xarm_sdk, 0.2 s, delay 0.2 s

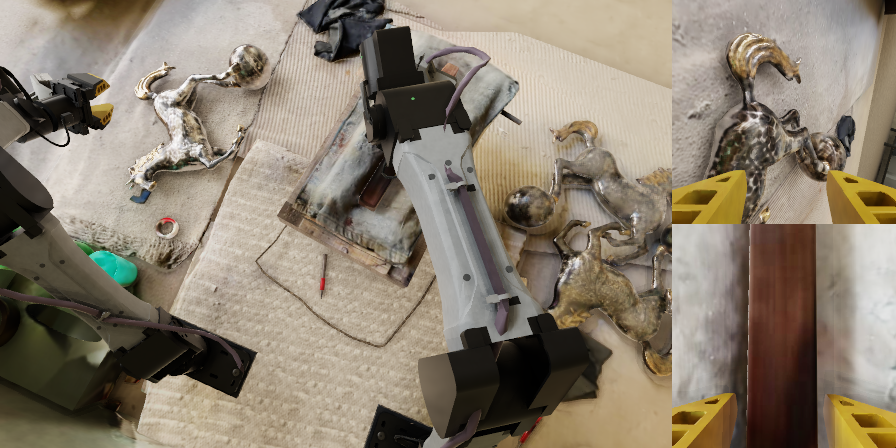R 451 5 259, 47 -8 -88, -17 -99 1, 44. L 384 625 127, 80 -3 -60, 60 -3 80, 40. Camera 144 5 782, 24 10 -97, 37 -93 0
right.set_servo_cartesian([451.3, 5.1, 259.3, 179.6, -28.6, -9.4])
right.set_gripper_position(398)
left.set_servo_cartesian([384.4, 624.8, 126.6, 126.9, -0.5, 87.5])
left.set_gripper_position(360)

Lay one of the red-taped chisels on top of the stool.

right.set_servo_cartesian([442.3, 6.2, 297.8, 179.6, -28.6, -8.9])
left.set_servo_cartesian([384.4, 624.8, 126.7, 127.0, -0.4, 87.5])
left.set_gripper_position(363)
